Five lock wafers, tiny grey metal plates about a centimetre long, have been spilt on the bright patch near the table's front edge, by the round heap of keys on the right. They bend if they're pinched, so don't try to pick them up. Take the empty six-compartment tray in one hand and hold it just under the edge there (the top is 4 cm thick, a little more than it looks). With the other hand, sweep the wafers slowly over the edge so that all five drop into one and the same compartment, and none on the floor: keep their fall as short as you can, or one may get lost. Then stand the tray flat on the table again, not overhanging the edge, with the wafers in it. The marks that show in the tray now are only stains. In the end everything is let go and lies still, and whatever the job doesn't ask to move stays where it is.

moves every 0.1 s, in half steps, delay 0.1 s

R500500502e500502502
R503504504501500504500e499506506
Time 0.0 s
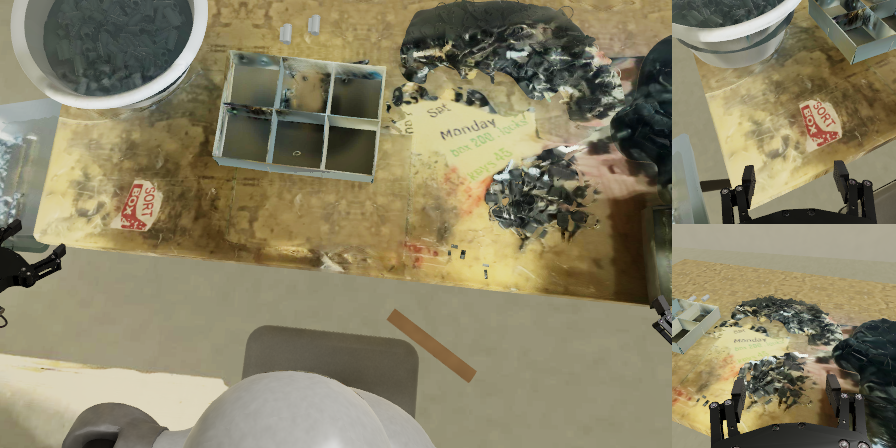C578 R604676269472525593596500529071e582712163 L392710290536559572589501455071e394703176

R503508510503498508500e500512512
R506512517506498511500e498518518
R505516524506496513500e497522525
R504522530506494517500e498526531
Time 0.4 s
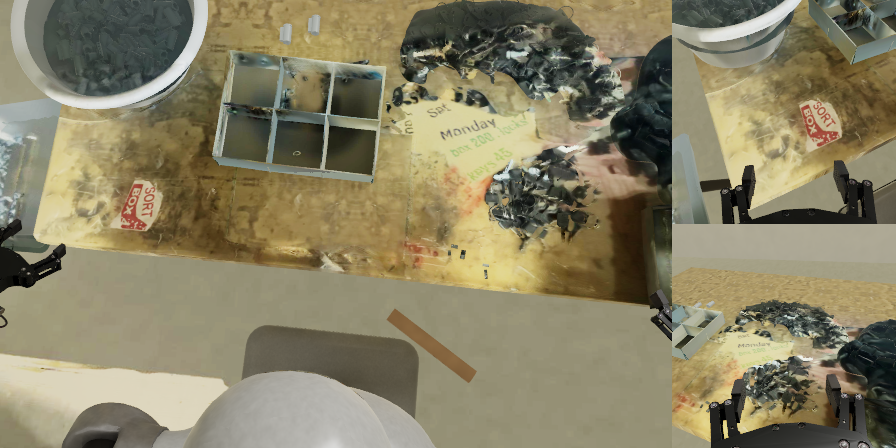C578 R604678271469522593595505531071e581714166 L392710290536559572589501455071e394703176

R501524536509494519500e497532539
R498528545509492521500e494534545
R489530556509490523500e497536553
R481532565509486523500e496536561
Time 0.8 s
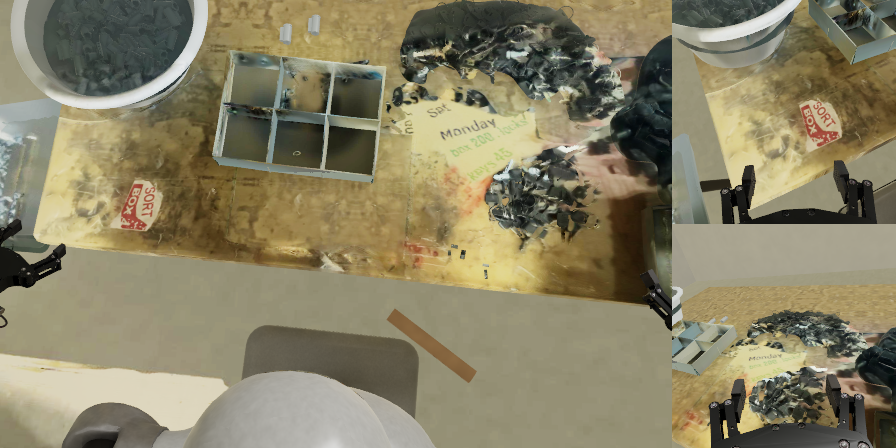C578 R604684280461512591592517537071e581720174 L392710290536559572589501455071e394703176

R470532575509484523500e497534567
R457530583507480525500e496532573
R444528590505478524500e495530581
R428524597507476519500e494526588
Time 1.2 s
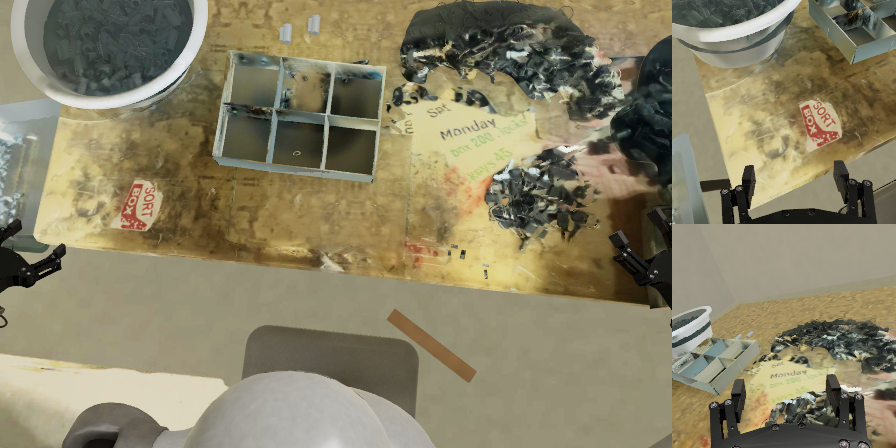C578 R596692295449501586582530549071e580727187 L392710290536559572589501455071e394703176

R411518599506472517500e492522590
R393512601504468516500e493514594
R376506600504466512500e493508598
R364500595505466505500e491502600
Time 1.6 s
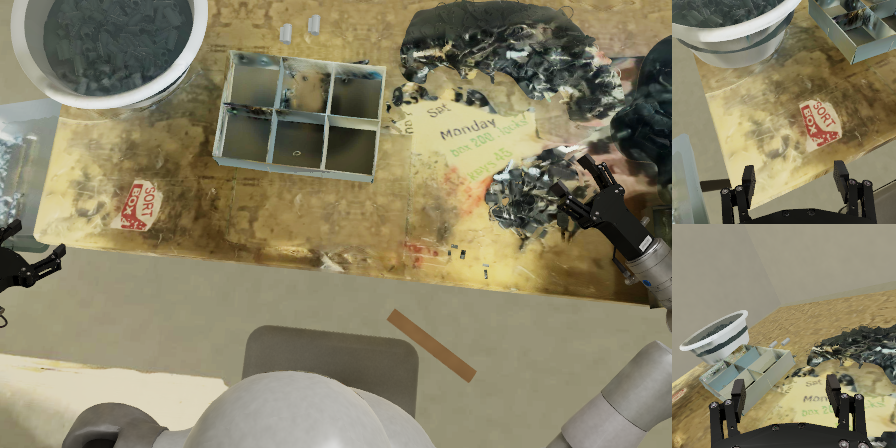C578 R576697315432492573566538565071e579730205 L392710290536559572589501455071e394703176

R355496588504464501500e492494602
R345492578503464495500e492486602
R339490566503462490500e492478602
R338492554502464486500e491470600
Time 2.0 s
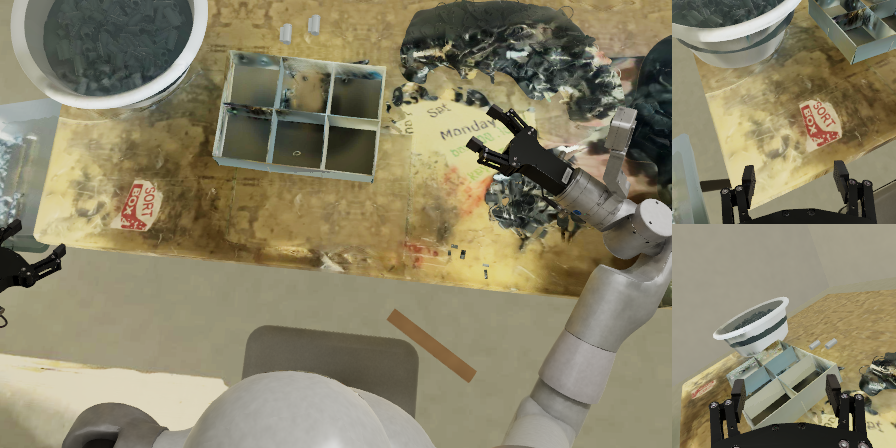C578 R541699333414494550545536582071e577728227 L392710290536559572589501455071e394703176

R340494542504464481500e491464596
R349502531505466475500e490458592
R360508521506468471500e490452586
R373514513506470469500e491448580
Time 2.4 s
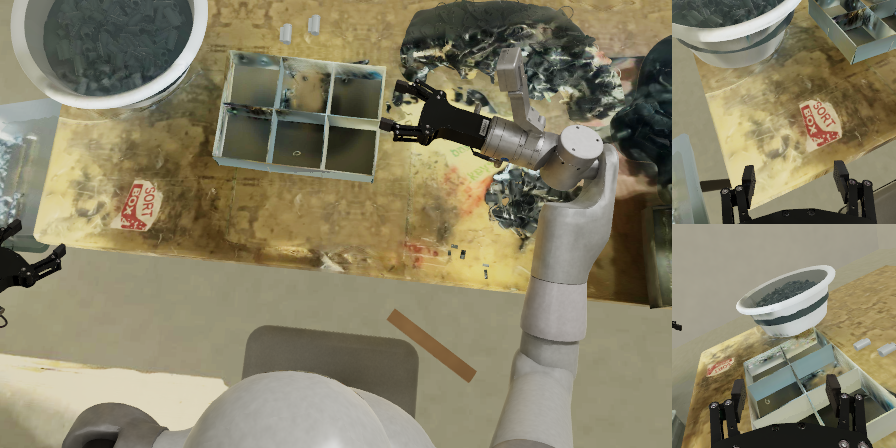C578 R510701340404509528529529591071e575720245 L392710290536559572589501455071e394703176

R388520509506474467500e490444574
R406526509507478465500e491442568
R422532509509480464500e490442562
R443534510511484462500e489442554
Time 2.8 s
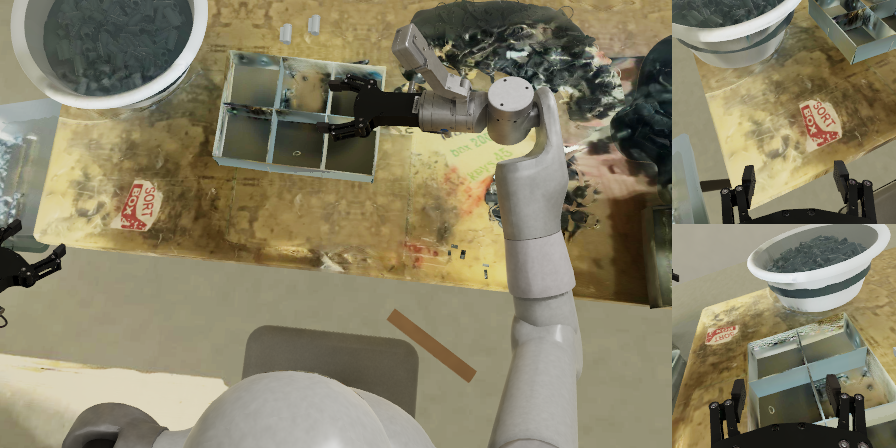C578 R491707341405529513520520596071e573711257 L392710290536559572589501455071e394703176

R459534512511486462500e490442548
R474532514510488466500e492444542
R486530516510492468500e493446535
R496528519510494470500e492452529
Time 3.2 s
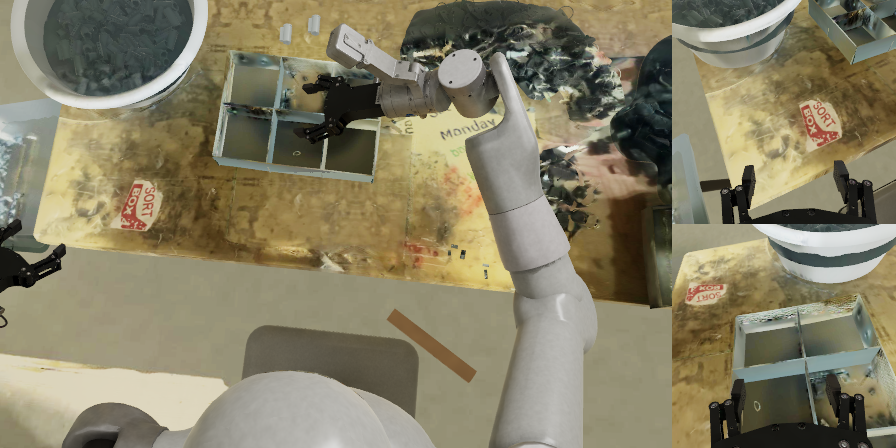C578 R483716343416554507514509599071e571699267 L392710290536559572589501455071e394703176

R503522520508494473500e491456525
R506516517507496477500e493462521
R506512515507498481500e496470515
R508508513506498487500e497480510
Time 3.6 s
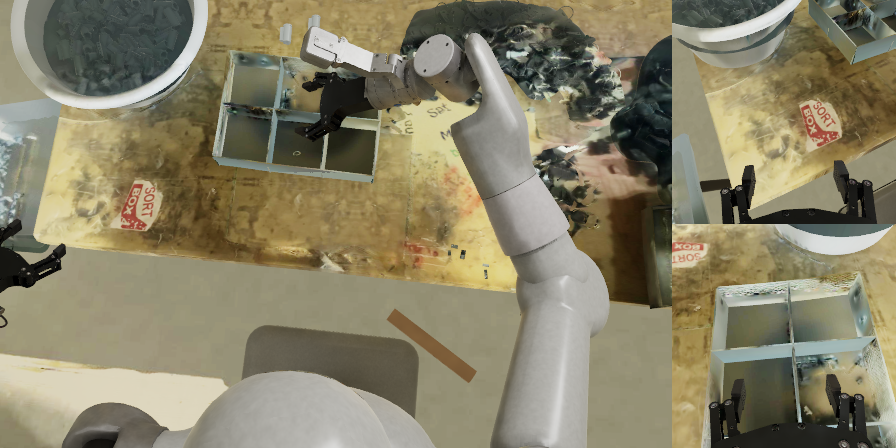C578 R484721345425566507512503599071e570693271 L392710290536559572589501455071e394703176

R505504509503498494500e497488506
R503500504e498494502
hold
hold
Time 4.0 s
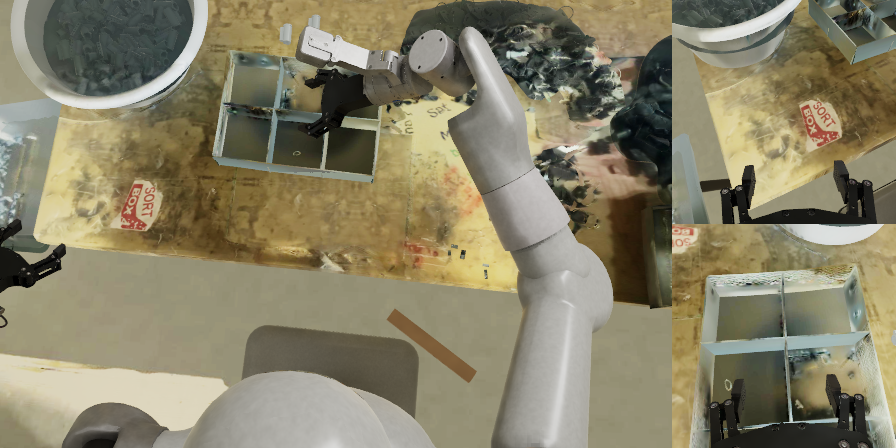C578 R485721347428569508511500599071e570690272 L392710290536559572589501455071e394703176

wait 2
R494512501500500500460
R490522501500500500460
R488530502500500498465
R488532502500500498484e496496503
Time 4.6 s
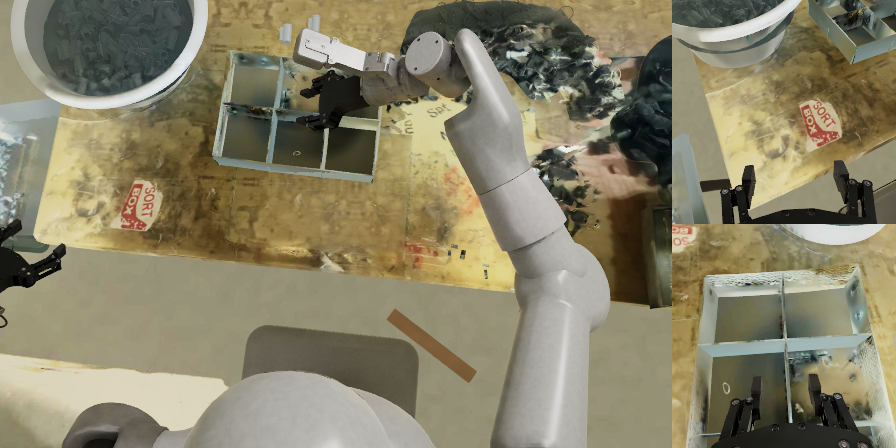C578 R483724347428569508511500599031e569691272 L392710290536559572589501455071e394703176

R486530500500500500495e498494502
R492528503
R497524505
R496524501
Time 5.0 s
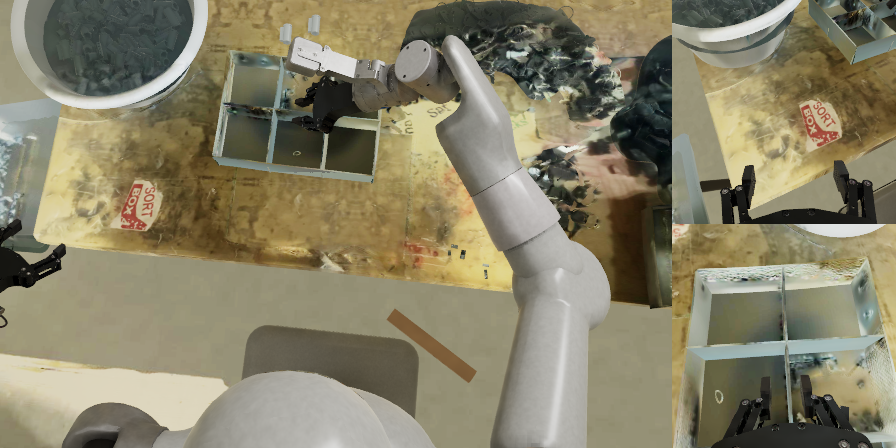C578 R481729347428569508511499599026e568691272 L392710290536559572589501455071e394703176

R498524500
R500524500e500496502
R500516500e502492502
R506504503
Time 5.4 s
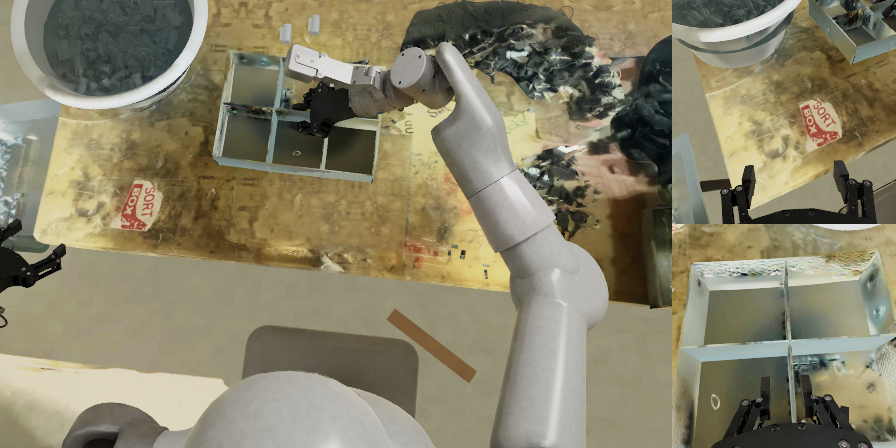C578 R480733347428569508511500599026e568691272 L392710290536559572589501455071e394703176

R505498503500500500474
R502500502500500500474
R500500502500500500485
hold
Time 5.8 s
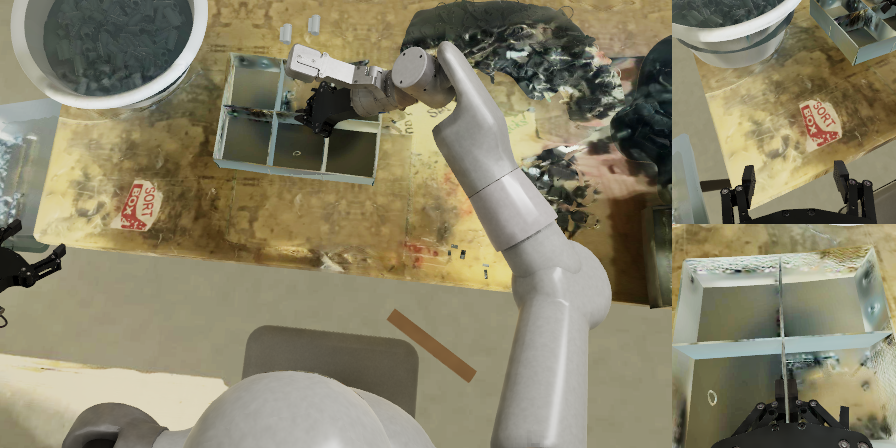C578 R481733347429570508511500599002e568691273 L392710290536559572589501455071e394703176

hold
hold
R500488500
R500476500
R500466498
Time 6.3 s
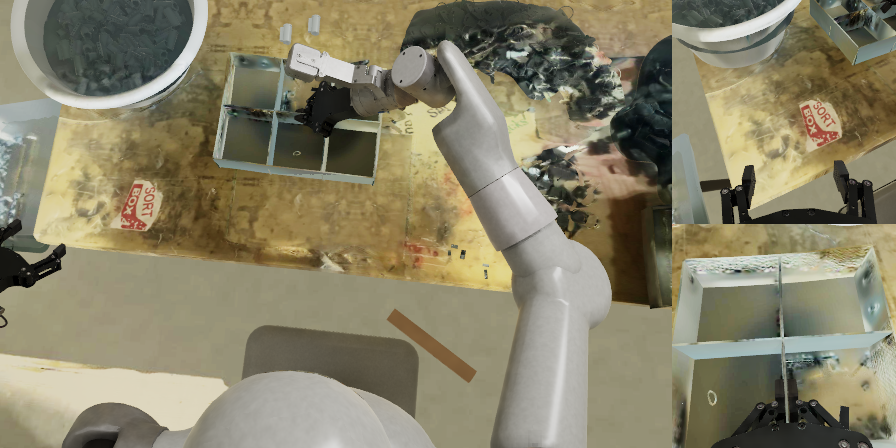C578 R481732347429570508511500599002e568690273 L392710290536559572589501455071e394703176

R502464500
R507468495
R511472490
R515474488e530482496
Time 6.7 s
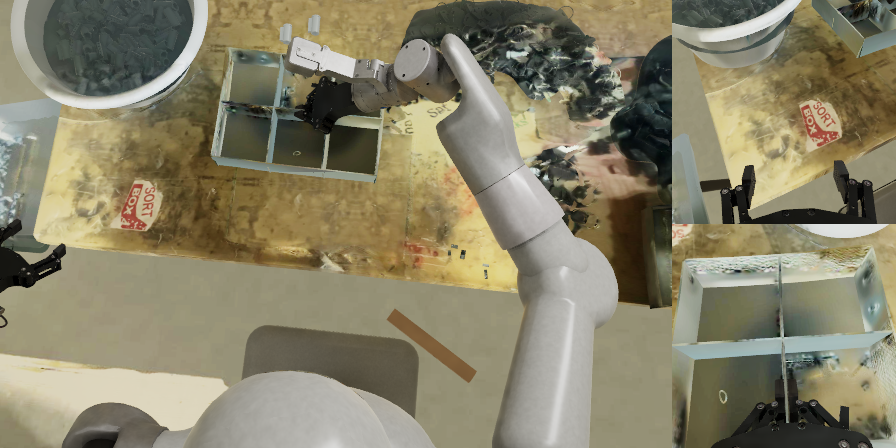C578 R482727346429570508511500599002e571688273 L392710290536559572589501455071e394703176

R518474485e534480495
R523478489
R519480489
R515480488
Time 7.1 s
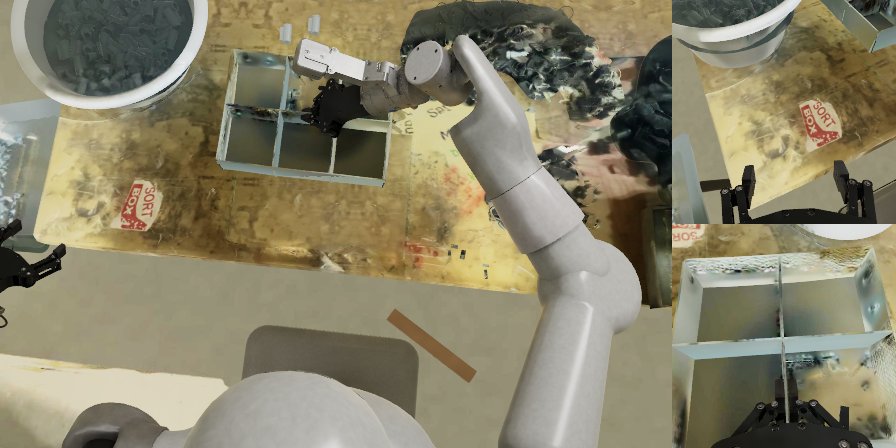C578 R484723343429570507510500599002e575686272 L392710290536559572589501455071e394703176

R509484493
R504490499
R502494500
R502496500
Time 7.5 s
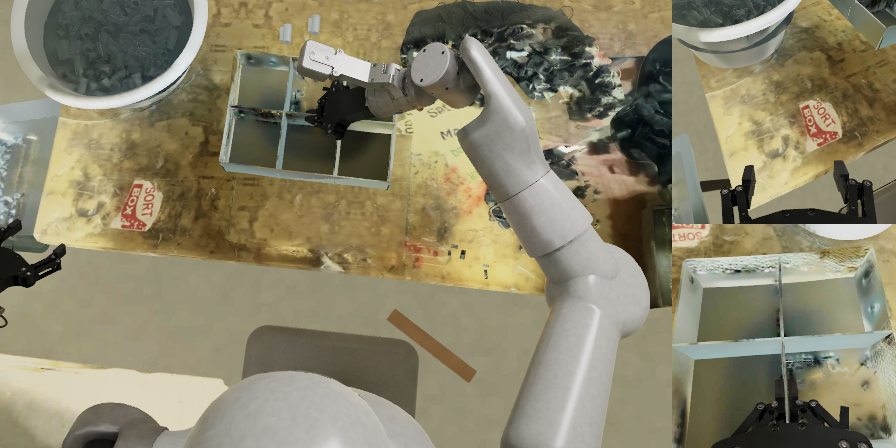C578 R486721342429570508511500599002e578686271 L392710290536559572589501455071e394703176

R500496500
R500496500
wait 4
R509498493 L500500500500500500460
R518498483 L500500500500500500460
R524502481 L500500500500500500460e494474485
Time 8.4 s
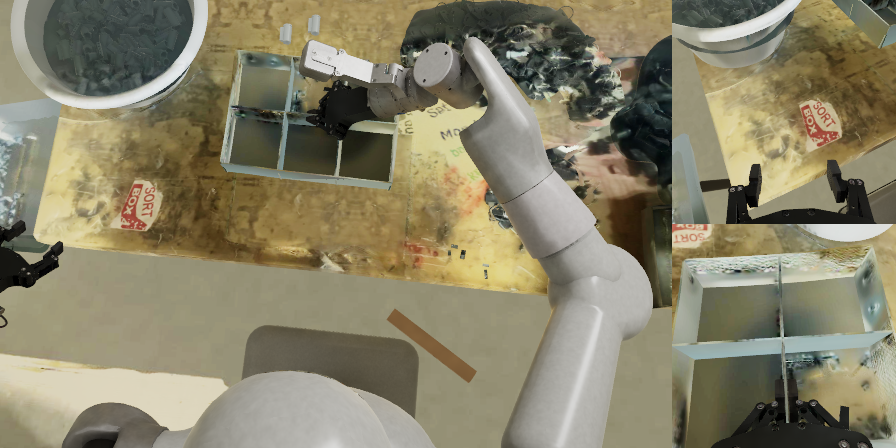C578 R487720341428569508510500599002e579686270 L392710290536559572589501455050e394702175

R524506481 L500500500500500500467e491468481
R524504481 L497504496498500502479
R524504481e532492484 L500498500500500500491
R524504483e532490484
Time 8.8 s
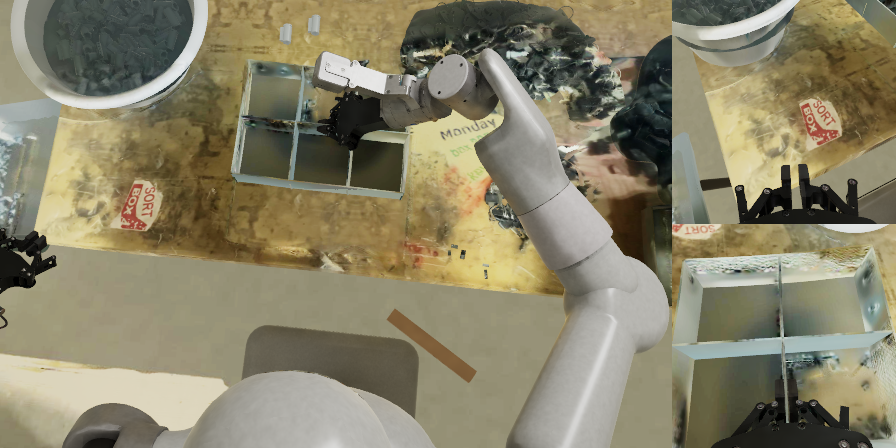C578 R491720337428569507510500599002e584686267 L392710290536559572589501455006e393699173

R526504484 Le494468485
R524502483 Le492466483
R524504481 L498506498
R524504483
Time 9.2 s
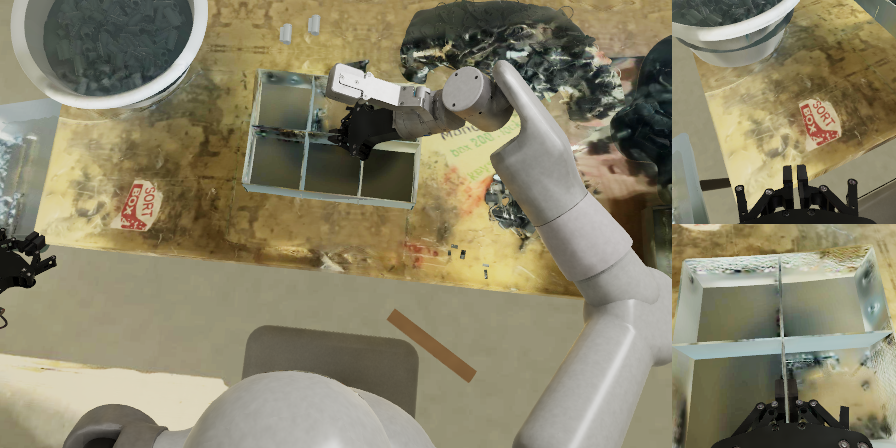C578 R496720332428569508510500599002e590685263 L392710290536559572589501455004e392696172

R524504483
R524504481
R524504481e528488480 Le497476490
R524504481e528486480 Le497476490
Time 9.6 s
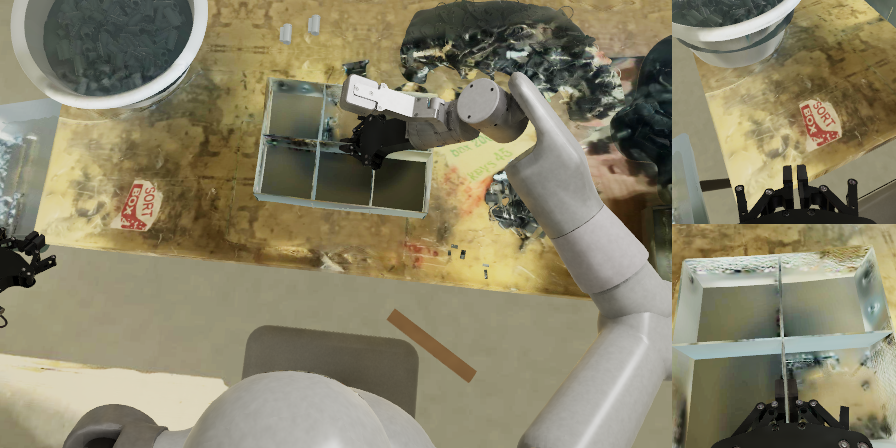C578 R500720329428569507510500599002e595685260 L392710290536559572589501455004e392695172

R526502484
R524500483
R522502481
R524504481
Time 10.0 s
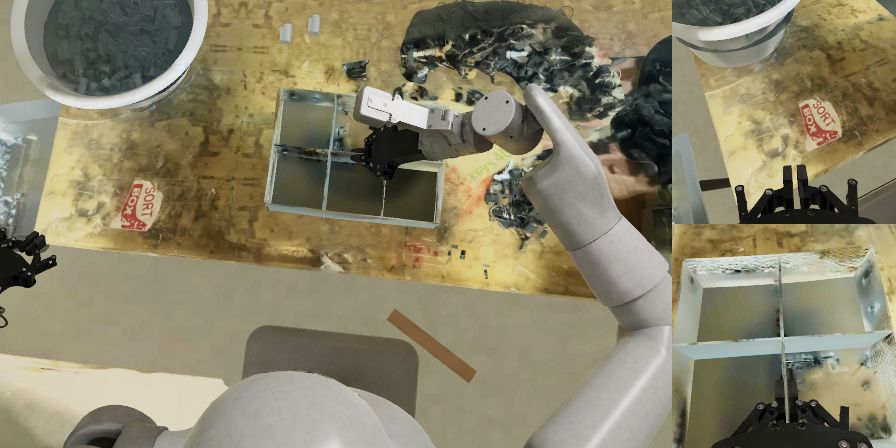C578 R505720325429570508510500599002e599683256 L392710290536559572589501455004e392693171

R524504481
R524504481
R522502481 Le497484494
R524502481 Le497484494
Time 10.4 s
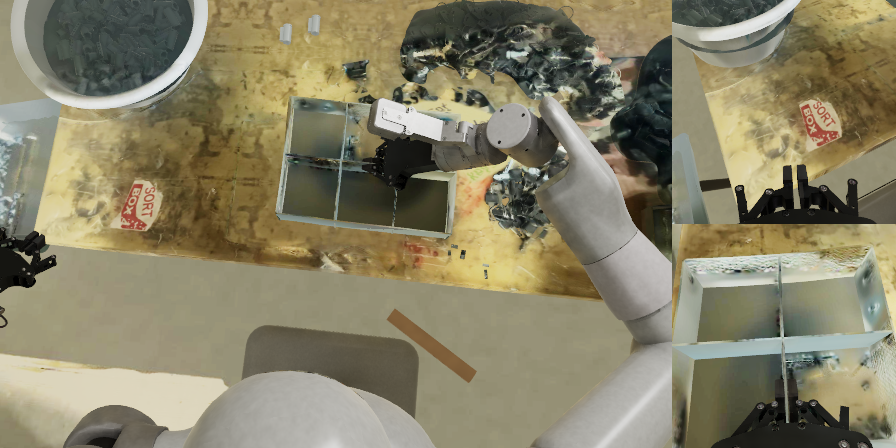C578 R510720321429570508511500599002e604683251 L392709290536558573589501455004e391692171

R522504481
R522504481
R523504479e521486477
R523502479e521484475
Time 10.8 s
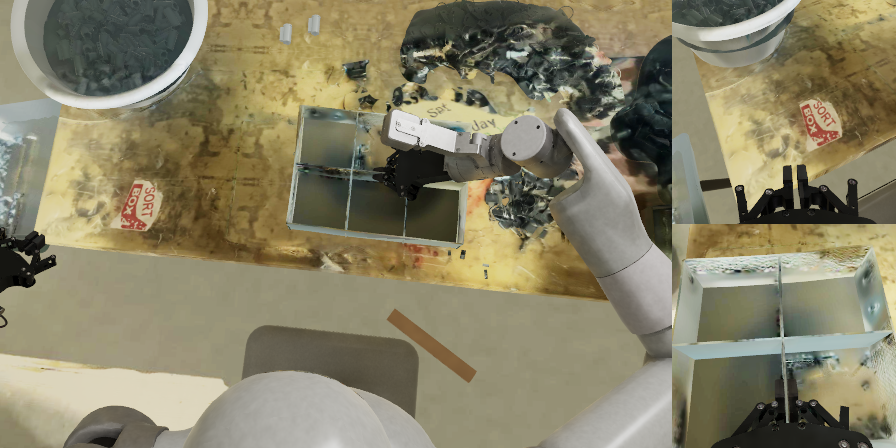C578 R513720317428569507510500599002e607682247 L392710290536559572589501455004e391691170

R526502484
R524500485
R524502481
R523504479
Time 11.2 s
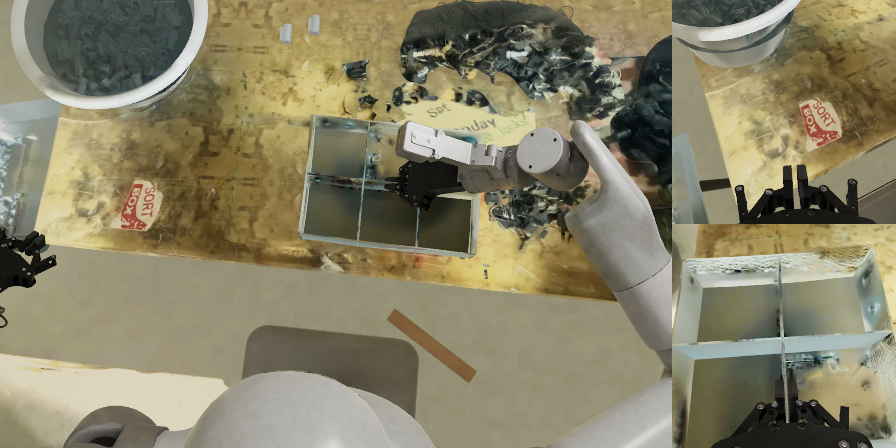C578 R518720313429569508511500599002e610680242 L392710290536559572589501455004e391691170

R522504481
R522504481
R523502479 Le499490496
R523504479 Le499488496
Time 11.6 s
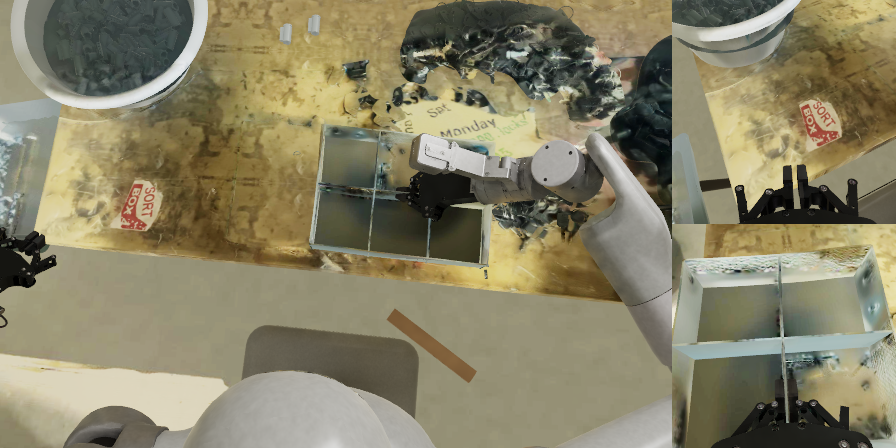C578 R523720309428569508510500599002e614679236 L392710290536559572589501455004e391691170

R524504481
R523504479
R523502479
R524502481
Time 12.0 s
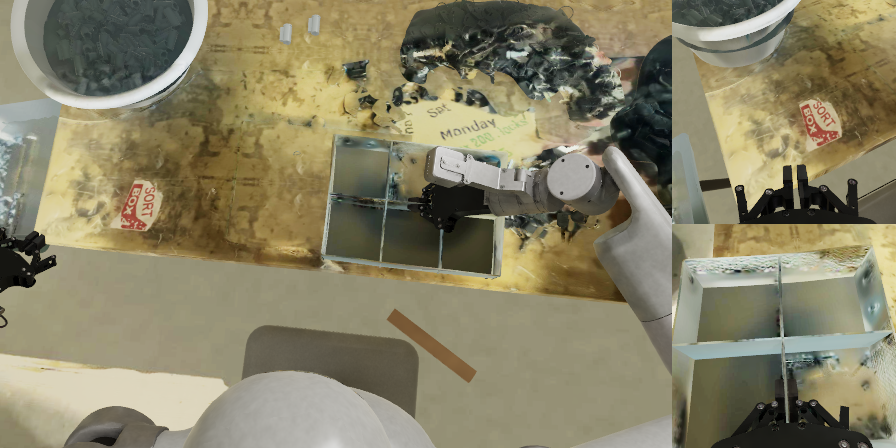C578 R527720305428569508510500599002e616677231 L392710290536559572589501455004e391690170

R522502481
R522504481
R523504479e510480472
R523504479e510480472
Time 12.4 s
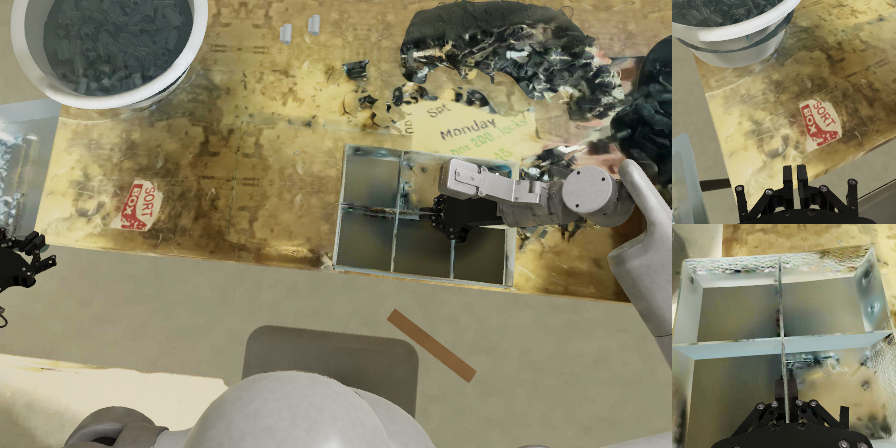C578 R531720300428569507510500599002e618675225 L392710290536559572589501455004e391689170

R526500484
R524500483
R524502481
R523504479
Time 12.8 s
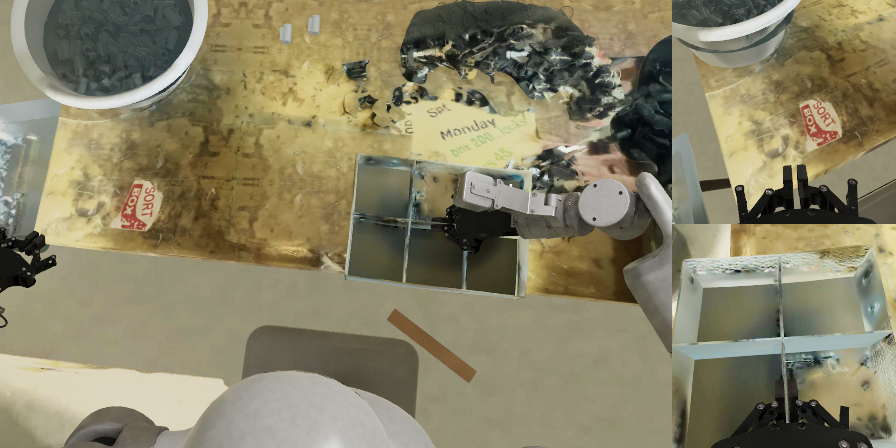C578 R536720297428569508510499599002e619672220 L392710290536559572589501455004e391689170

R523504479
R523504479
R523504479
R523504479
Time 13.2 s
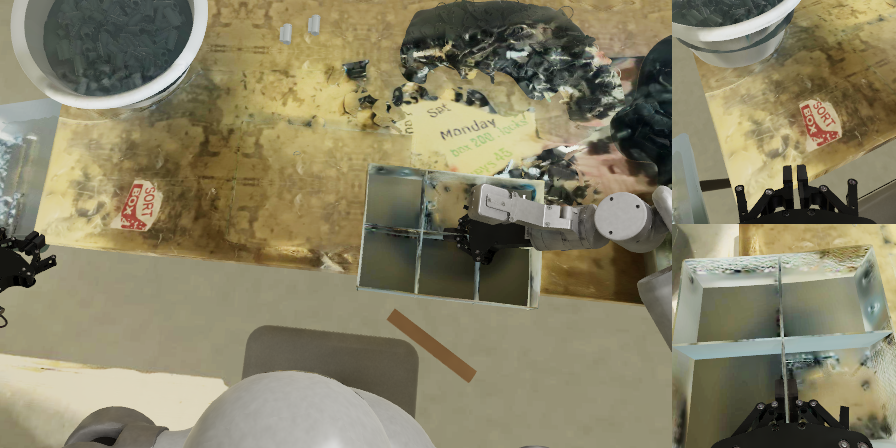C578 R540720293428569508510499599002e620670215 L392710290536559572589501455004e391689170

R523504479
R523504479
R521504479
R523504479
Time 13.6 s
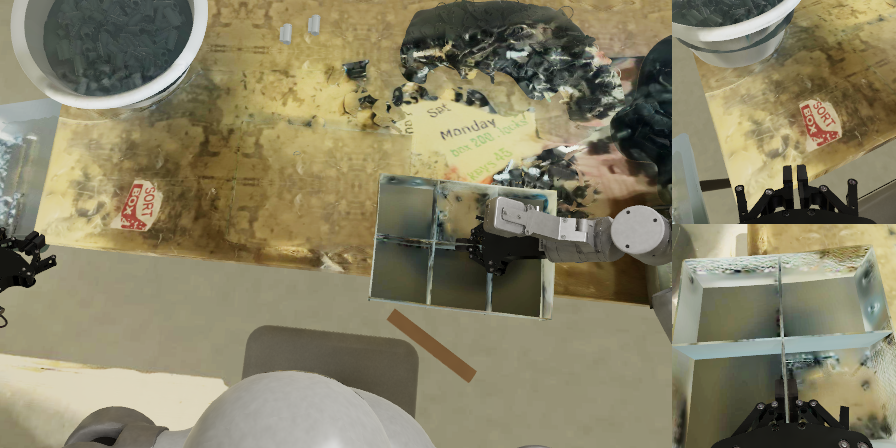C578 R545720289428569508510499599002e621667209 L392710290536559572589501455004e391689170

R523504479
R523504479
R521504479
R523504479
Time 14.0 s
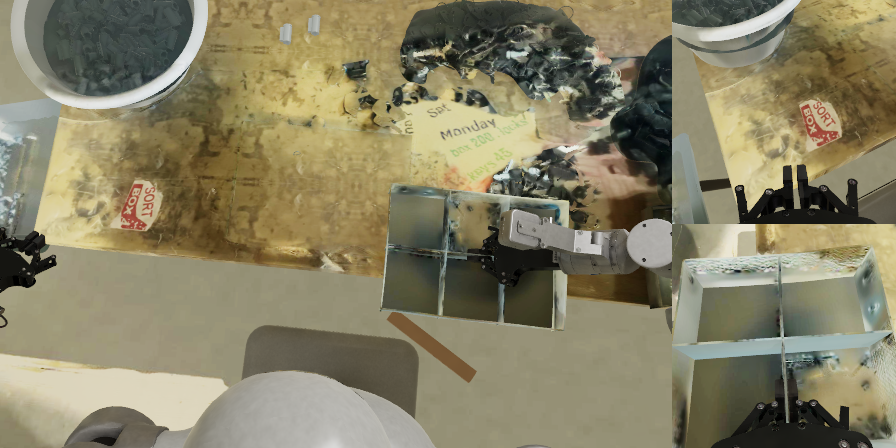C578 R549720285428569508510499599002e621665204 L392710290536559572589501455004e391689170

R523504479
R523504479
R523504479
R523504479
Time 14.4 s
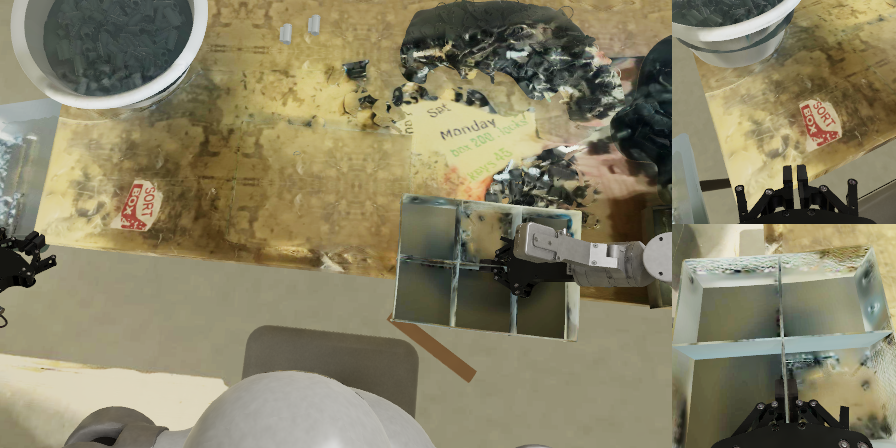C578 R553720281428569508510499599002e620662199 L392710290536559572589501455004e391689170

R521504479
R521504479
R523504479
R523502479
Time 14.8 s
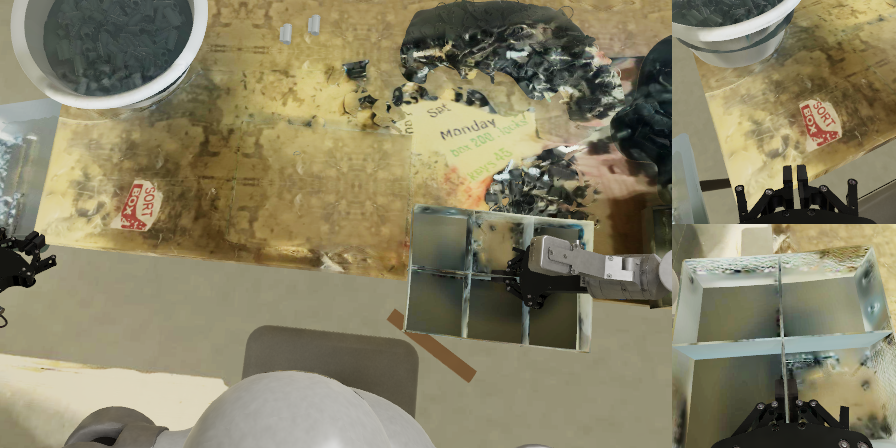C578 R558720277428569508510499599002e619660194 L392710290536559572589501455004e391689170

R523502479
R523504479
R525504478
R526504480
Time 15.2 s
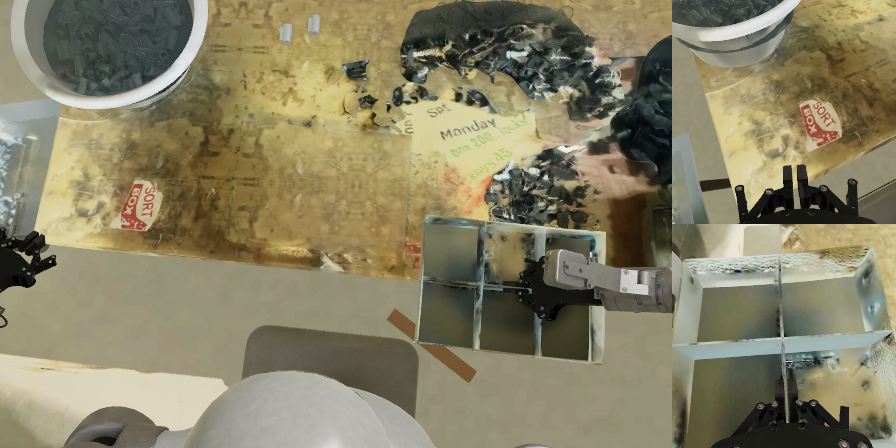C578 R562720273428569508510499600002e618657189 L392710290536559572589501455004e391689170

R526504480
R524504481
R523504479
R523504479
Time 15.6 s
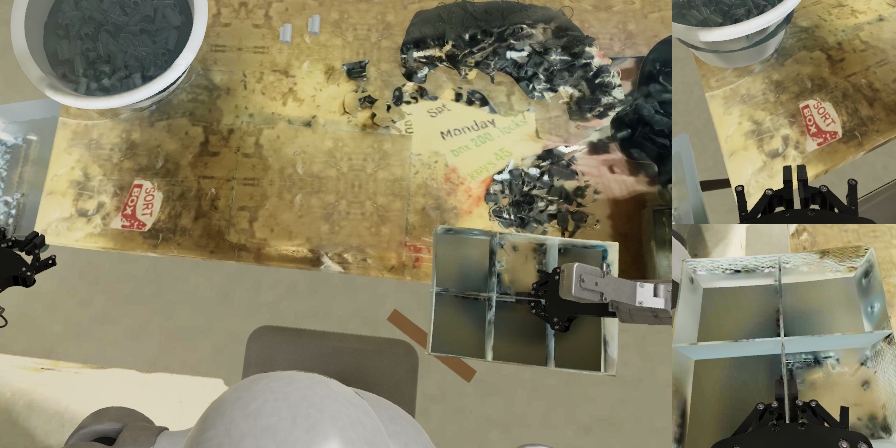C578 R566720269428569508510499600002e617655186 L392710290536559572589501455004e391689170

R523504479
R523504479e492474489
R525506478e491470491
R527510476
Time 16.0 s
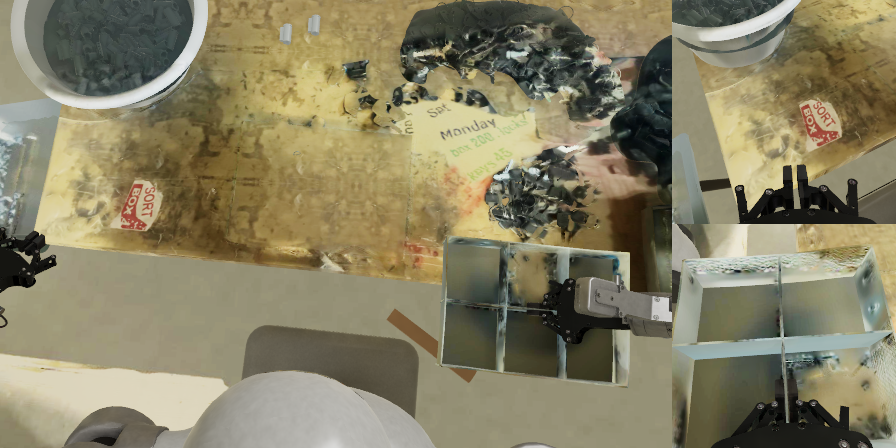C578 R570720265428569508510499600002e615652183 L392710290536559572589501455004e391689170

R525508476
R521506477
R519508477
R519510475
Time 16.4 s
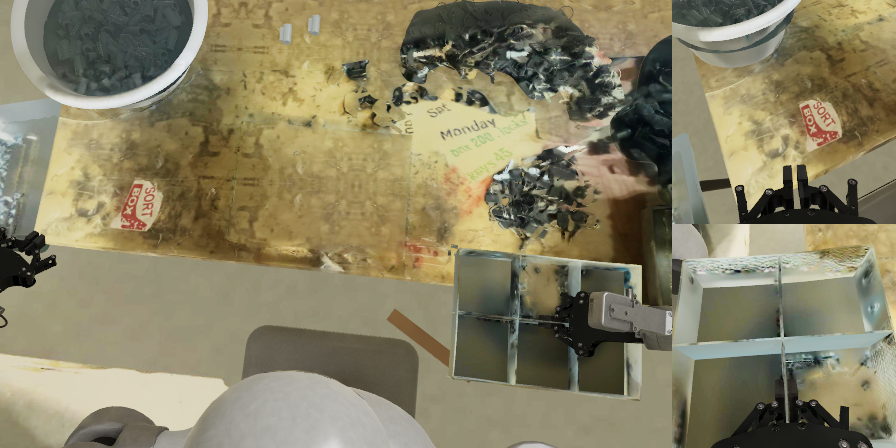C578 R574721261428569508510499600002e613649180 L392710290536559572589501455004e391689170

R521510475e492472497
R521510475e490470499
R521514473
R519512475
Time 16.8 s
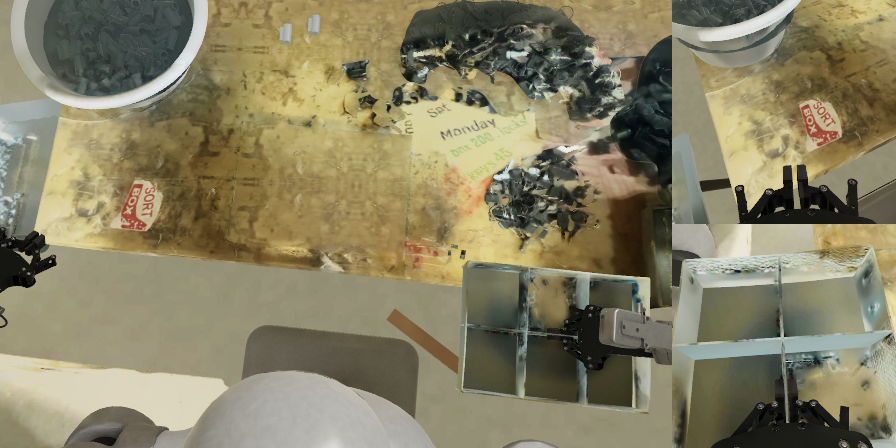C578 R578722256428569508510499600002e612645179 L392710290536559572589501455004e391689170

R519512475
R519512473
R519514473e492474503
R517514474e493472507
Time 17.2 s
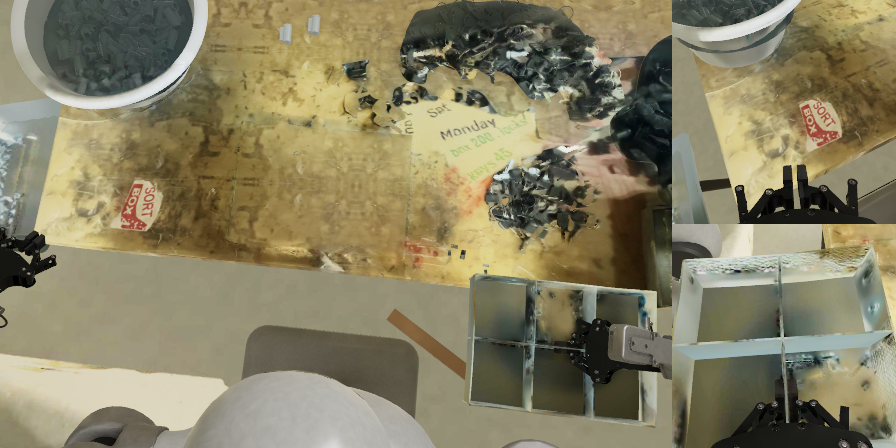C578 R581724252428569508510499599002e610642177 L392710290536559572589501455004e391689170

R516516472
R517516474
R515520478
R514522482
